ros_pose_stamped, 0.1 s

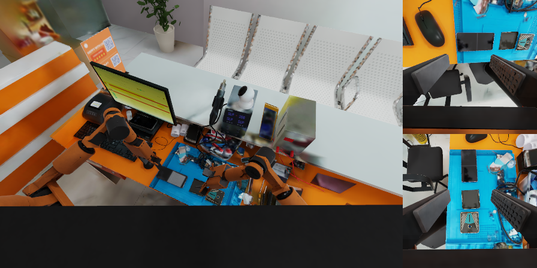R 318 -1 145, 21 47 -86, 91 -42 0, 70. L 382 216 166, -7 -17 -98, -41 -89 18, 70. Base. Camera 58 0 900, 56 0 -83, 0 -100 0
right_pose: {position: {x: 0.3185, y: -0.0013, z: 0.1453}, orientation: {x: -0.812, y: -0.520, z: -0.224, w: 0.145}}
right_gripper: {position: 0.0702}
left_pose: {position: {x: 0.3823, y: 0.2158, z: 0.1661}, orientation: {x: 0.973, y: -0.214, z: -0.017, w: 0.090}}
left_gripper: {position: 0.0704}
base: {forward: 0.0000, left: 0.0000, turn_left: 0.000}

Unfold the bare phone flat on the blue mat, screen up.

right_gripper: {position: 0.0726}
left_pose: {position: {x: 0.3551, y: 0.2247, z: 0.1623}, orientation: {x: 0.975, y: -0.205, z: -0.015, w: 0.079}}
left_gripper: {position: 0.0723}
base: {forward: -0.0001, left: 0.0000, turn_left: 0.000}
